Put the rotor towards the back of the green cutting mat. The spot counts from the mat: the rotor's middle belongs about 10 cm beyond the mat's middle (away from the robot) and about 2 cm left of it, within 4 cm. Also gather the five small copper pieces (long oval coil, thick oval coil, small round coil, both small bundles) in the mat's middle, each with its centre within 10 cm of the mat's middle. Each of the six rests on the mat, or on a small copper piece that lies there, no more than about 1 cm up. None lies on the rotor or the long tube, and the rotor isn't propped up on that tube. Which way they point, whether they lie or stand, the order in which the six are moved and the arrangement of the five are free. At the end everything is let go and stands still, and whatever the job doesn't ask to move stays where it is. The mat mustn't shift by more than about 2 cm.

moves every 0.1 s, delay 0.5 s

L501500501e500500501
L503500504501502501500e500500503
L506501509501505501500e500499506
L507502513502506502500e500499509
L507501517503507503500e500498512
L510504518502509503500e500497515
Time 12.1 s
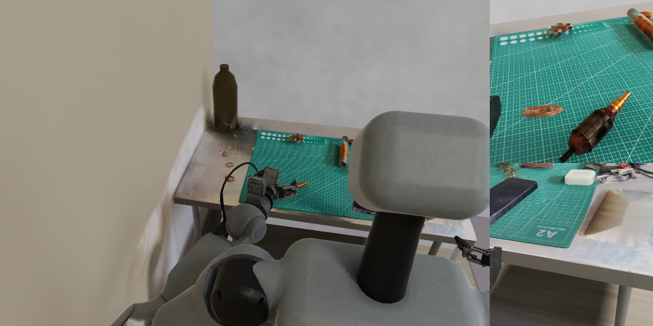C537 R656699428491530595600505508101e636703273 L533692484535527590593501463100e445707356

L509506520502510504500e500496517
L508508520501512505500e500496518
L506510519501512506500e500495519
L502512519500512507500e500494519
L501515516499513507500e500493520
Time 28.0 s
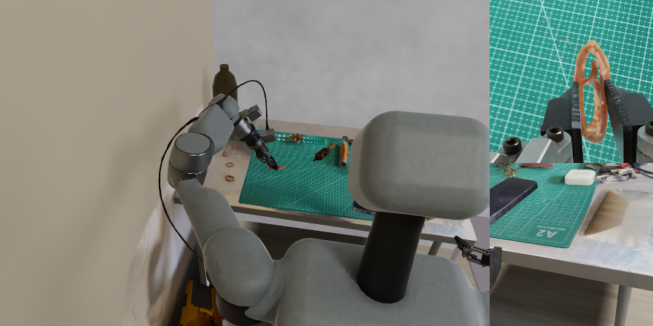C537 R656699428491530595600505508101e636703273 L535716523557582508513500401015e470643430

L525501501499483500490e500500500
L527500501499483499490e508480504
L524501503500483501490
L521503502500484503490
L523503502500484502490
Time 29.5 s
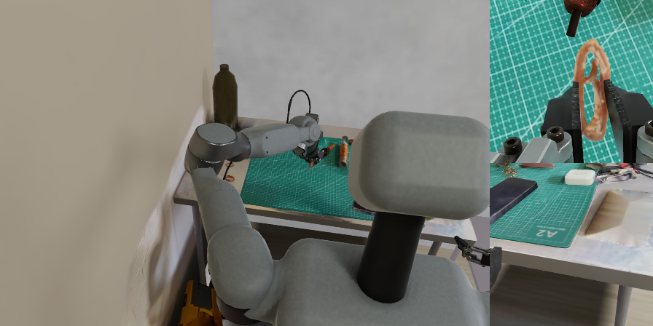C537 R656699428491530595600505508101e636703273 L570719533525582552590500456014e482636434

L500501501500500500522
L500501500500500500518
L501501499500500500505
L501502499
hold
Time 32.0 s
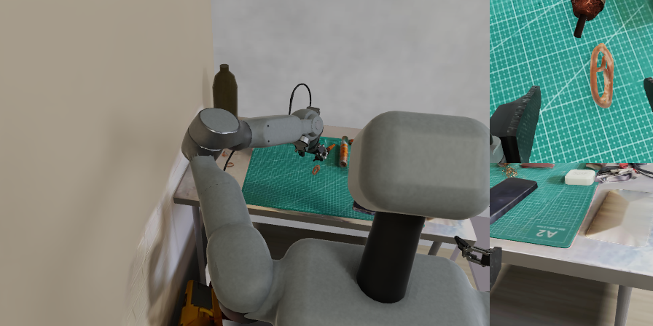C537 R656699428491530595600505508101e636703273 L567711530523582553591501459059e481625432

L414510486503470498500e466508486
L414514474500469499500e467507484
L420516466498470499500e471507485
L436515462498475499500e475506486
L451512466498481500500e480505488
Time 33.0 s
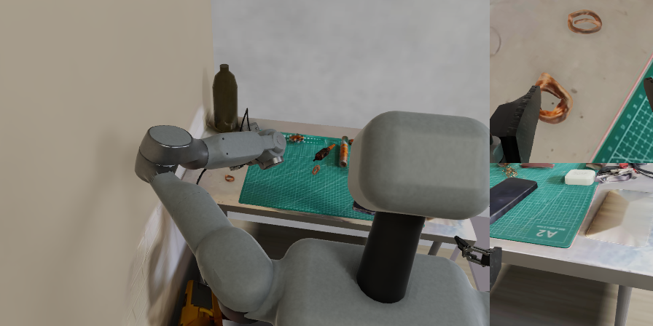C537 R656699428491530595600505508101e636703273 L498717523470576558589500545059e456630421

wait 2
L498510508
L496522515
L493527514
L492525512
L495516507500500501493
L497510502499500501493
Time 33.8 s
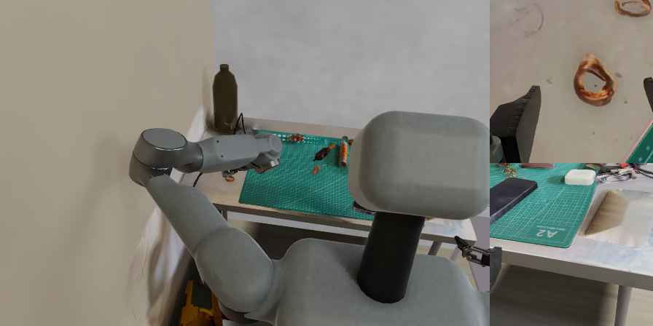C537 R656699428491530595600505508101e636703273 L493719519468577555586500551059e454631420

L500504501500500500460
L501502501500500500460
L500502499500500501460
L500502499499500501474
L500502499499500500474
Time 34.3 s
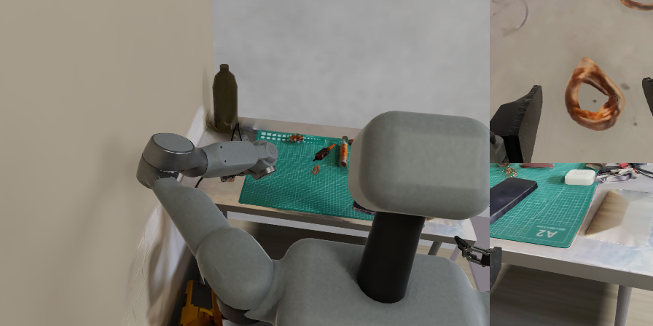C537 R656699428491530595600505508101e636703273 L491729524467577555586500551056e457635423

L500502499499500500474e499505500
L503491499
L505480500
L509466503
L511460504
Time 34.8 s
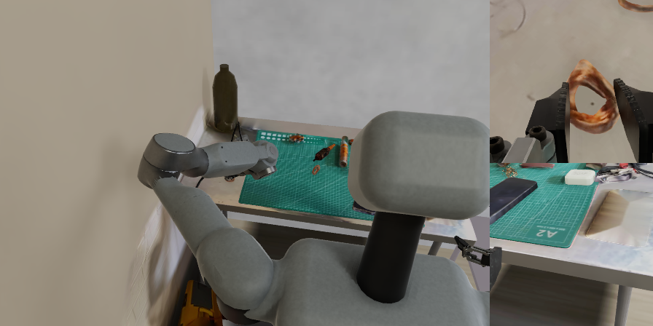C537 R656699428491530595600505508101e636703273 L491729525467576555586500551026e457635423

L509474504
L505489503
L501498500
L500498500
L500498500
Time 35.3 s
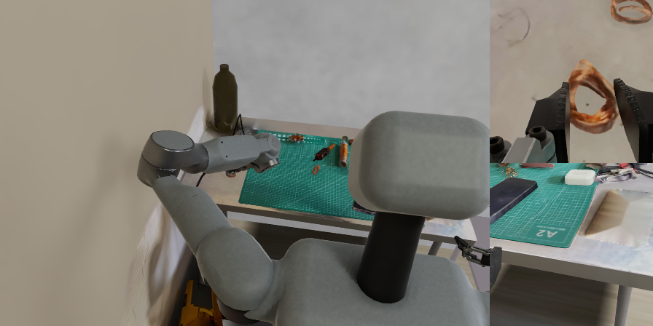C537 R656699428491530595600505508101e636703273 L493721524466577554586502551026e457633423

L500498501
L500498501
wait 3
L513499500501504500490
L526499500501507500490
L536501499500510500490
L538500500500511500490
L537500499500510500490
L537500499500510500490
L538500499500511499490
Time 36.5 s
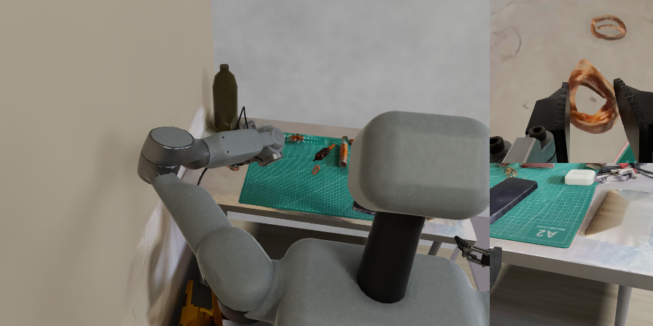C537 R656699428491530595600505508101e636703273 L497717525468576556588501548026e458631423

L537500499500510499490
L536500499500510500490
L537500499500511500490
L536501499499510500490
L537501499500510500490
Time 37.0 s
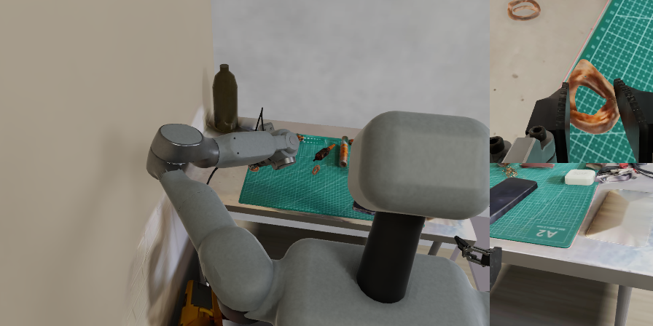C537 R656699428491530595600505508101e636703273 L515717524479576561595501532026e463631425

L537500500500510500490
L535501499499510500490
L535500500500509499490
L534501500500509500490
L535502499500510500490
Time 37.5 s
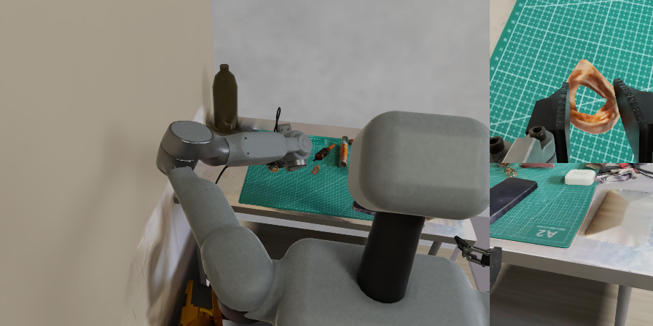C537 R656699428491530595600505508101e636703273 L533716524490577564599501514026e468630428

L535501500500510500490
L534501500500509500490
L535501500500509499490
L534504500500509500490
L533507500500508500490
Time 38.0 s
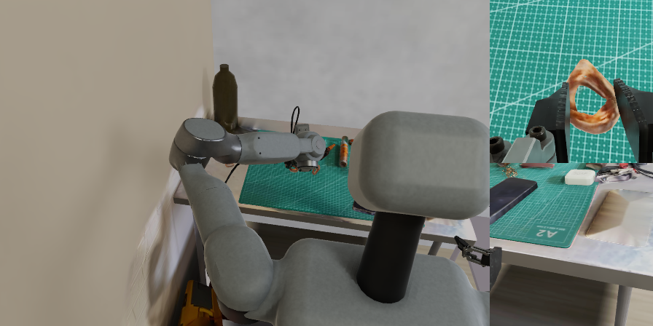C537 R656699428491530595600505508101e636703273 L552716523502577564600501496026e475630431

L530515499500505500490
L526522500500503500490
L518526500
L509527500
L503519500
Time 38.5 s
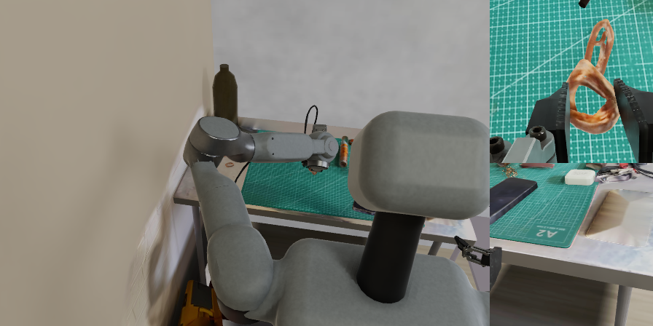C537 R656699428491530595600505508101e636703273 L569717523513577563598501479026e483631433

L502511499
L501504501500500500522
L500502501500500500522
L501502500500500500518
L501502499500500500506
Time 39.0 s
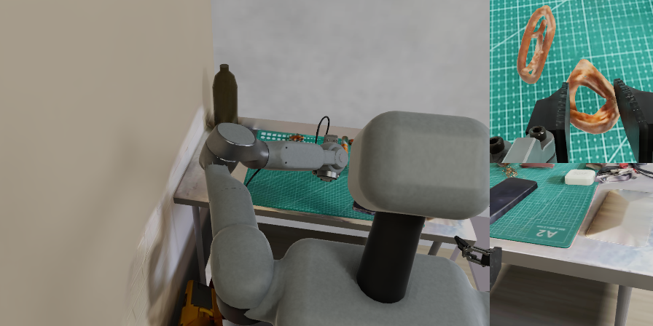C537 R656699428491530595600505508101e636703273 L579727523516577562597501475026e491636435

L501502499
L500502499
hold
L500492498
L499483496
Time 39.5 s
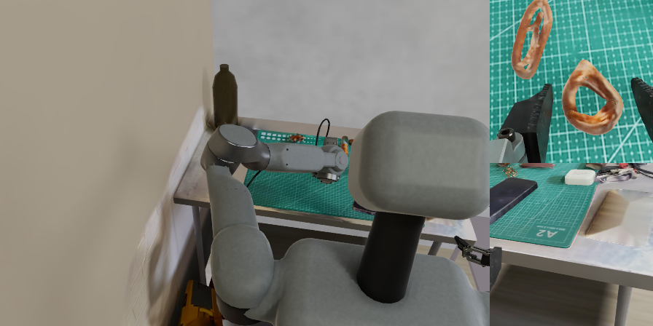C537 R656699428491530595600505508101e636703273 L579728523515576563597501475046e491637436

L496470494500500499513e486489496
L492464492500500499513e481485495
L490466489500500499508
L489469488
L494482493
L499493498
hold
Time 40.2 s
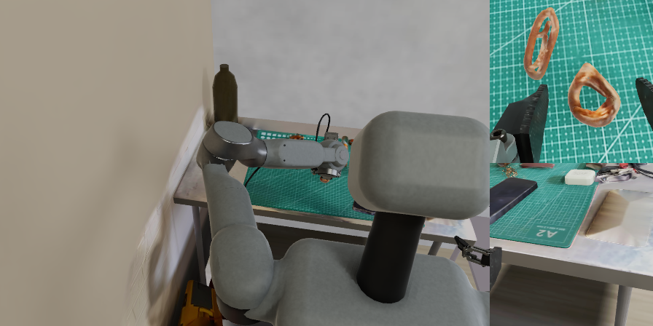C537 R656699428491530595600505508101e636703273 L578721521515577562597501475054e489634435

hold
hold
hold
hold
hold
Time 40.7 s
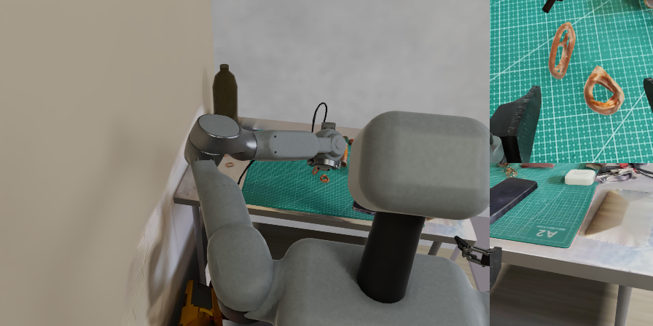C537 R656699428491530595600505508101e636703273 L574711518516576562597501475059e482628433

hold
L498499502e499499500
L493500509501501500500e497498499
L485501519502501499500e493497497
L474502529503501499500e488496496
L465502535504502499500e485495494
L456502538504502499500e482494493
L447503539504502499500e480494492
L440503538504503500500e479494491
L433504533503504501500e479494490
L429505527502504502500e478494489
L425506521501504503500e479495488
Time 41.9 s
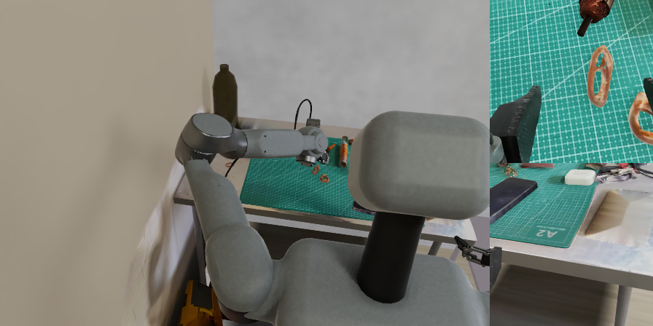C537 R656699428491530595600505508101e636703273 L565712529521573565595499470059e477627431

L425507513500505503500e479495488
L425508507498504503500e480496488
L428508500497503503500e482497488
L435507496497503502500e484497489
L442507492497503502500e486498490
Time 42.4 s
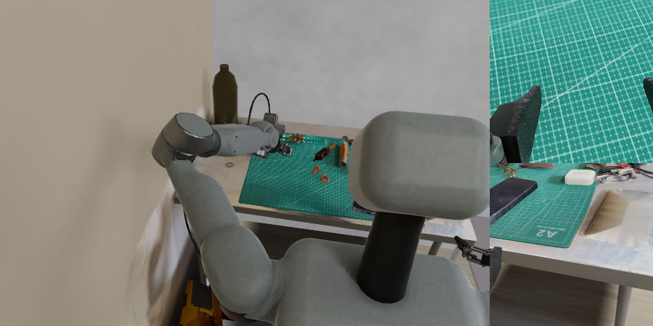C537 R656699428491530595600505508101e636703273 L536714544528570565592500461059e466624426

L451507491497502502500e489499492
L464505492497502501500e492499494
L478502496e496499497
L489500500e499499499
L497499501
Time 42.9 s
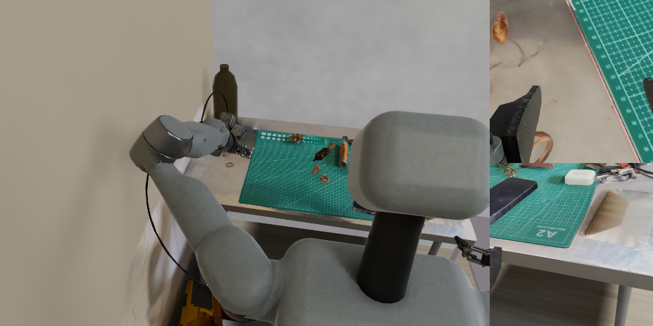C537 R656699428491530595600505508101e636703273 L503719544531574559588501453059e457622420

hold
hold
hold
hold
hold
